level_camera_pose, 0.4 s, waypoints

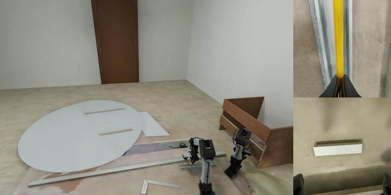R 919 1168 1171, -4 100 -4, -7 -4 -100, 88. L 436 1140 1083, 0 100 -2, -8 2 100, 6. Camera 1242, 0 40 92, 100 0 0
R730792543496600496493496400088 L609785521500600498492502600006

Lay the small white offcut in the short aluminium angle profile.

R732794544500600500495500400088 L609785521500600499491501600000
